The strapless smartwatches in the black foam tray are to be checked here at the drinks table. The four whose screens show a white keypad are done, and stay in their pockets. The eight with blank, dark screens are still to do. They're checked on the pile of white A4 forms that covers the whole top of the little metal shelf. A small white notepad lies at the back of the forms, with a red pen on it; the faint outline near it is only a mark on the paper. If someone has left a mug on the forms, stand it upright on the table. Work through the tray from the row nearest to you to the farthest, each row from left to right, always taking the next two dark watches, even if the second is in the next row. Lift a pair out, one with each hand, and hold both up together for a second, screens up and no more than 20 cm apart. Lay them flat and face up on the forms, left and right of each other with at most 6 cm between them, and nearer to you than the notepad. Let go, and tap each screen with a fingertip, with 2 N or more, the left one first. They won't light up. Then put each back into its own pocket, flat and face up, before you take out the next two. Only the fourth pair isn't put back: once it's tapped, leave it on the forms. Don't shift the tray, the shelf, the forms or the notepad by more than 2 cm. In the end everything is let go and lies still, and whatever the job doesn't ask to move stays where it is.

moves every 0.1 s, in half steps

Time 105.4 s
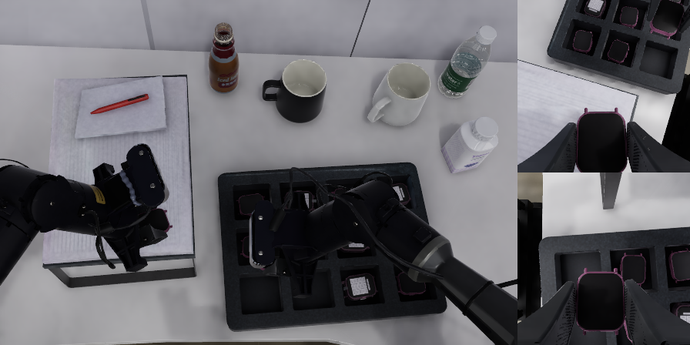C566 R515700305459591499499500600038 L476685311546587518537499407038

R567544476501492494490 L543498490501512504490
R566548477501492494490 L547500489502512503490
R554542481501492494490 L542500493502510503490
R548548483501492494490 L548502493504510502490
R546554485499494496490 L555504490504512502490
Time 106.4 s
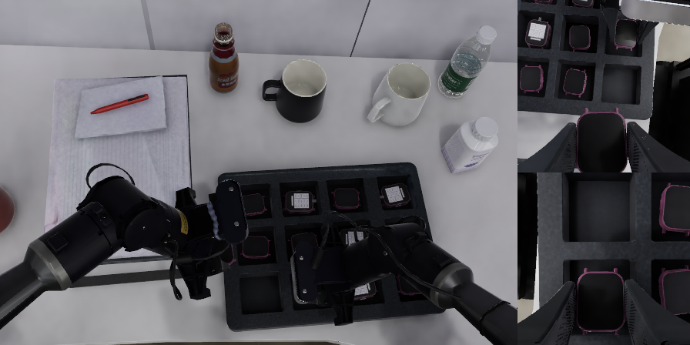C566 R531720299463593498492499600038 L498691303544590506516499401038

R502528499 L533506497504506502490
R500522497 L530504500504504502490
R502522496 L530504500506506501490
R502520496 L523502500506504501490
R502518496 L520500503
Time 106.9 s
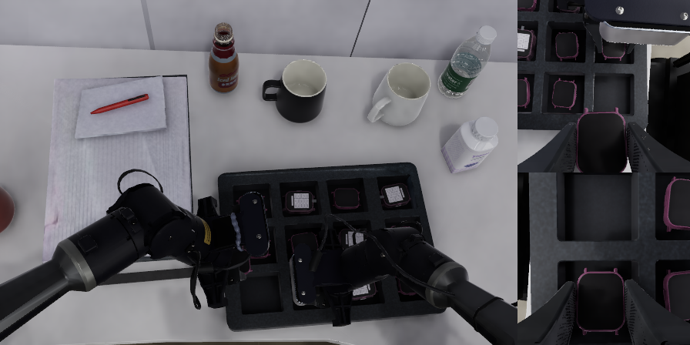C566 R531723299462593499492498600038 L504694300542591504512499401038

R502516496 L516498505506502501490
R502514496 L516498505
R502514496 L515498503503502500490
R502514496 L515500503
R502514496 L514498505504502499490
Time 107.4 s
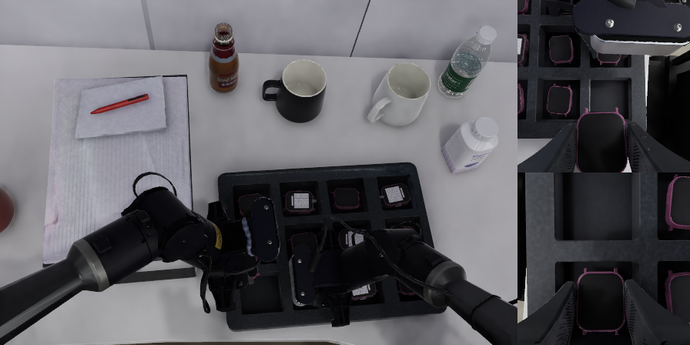C566 R531724299462593499492498600038 L507696299541591503509499400038

R502512496 L509494505
R504510495 L508490507
R504508495 L503490508
R504508495 L503490508
R502506496 L502490509
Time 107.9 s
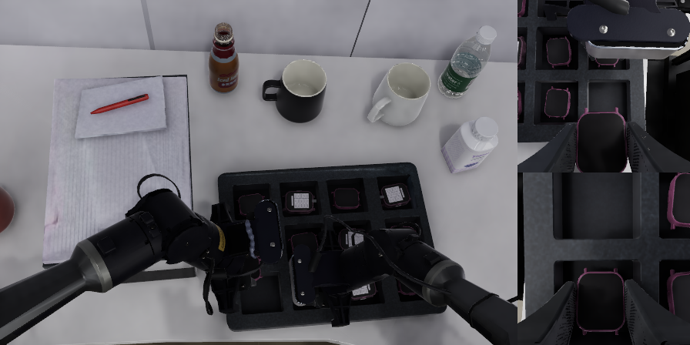C566 R531725299463593498493499600038 L507697299541591503509499400038

R502504496 L502490509
R500502497 L502492509
L502494506
L501496502
hold
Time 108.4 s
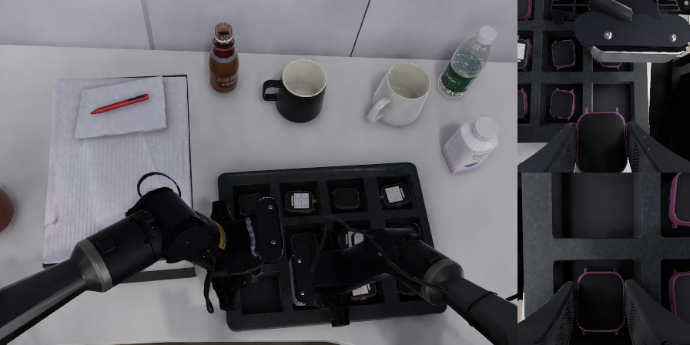C566 R531725299463593498493499600038 L508696300541591505509501400038

hold
hold
R500500500500500497514 L499500498
R500500500500500497509 L498504497
R500496500502500499505 L496508495
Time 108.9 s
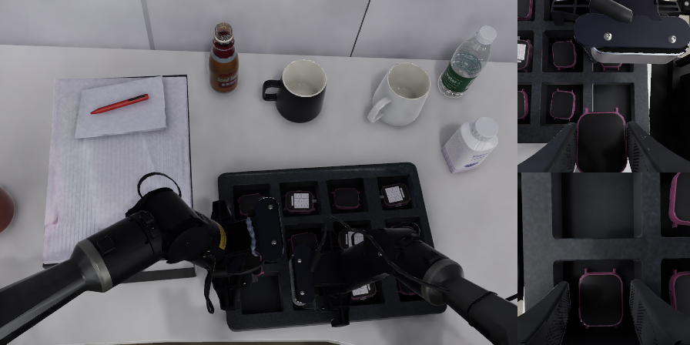C566 R531725299463593498493500600047 L508696300542591505509501400038

R500492500 L494512492
R500482500 L494516489
R498472501 L496518488
R497458500 L496520488
R497448500 L499522488
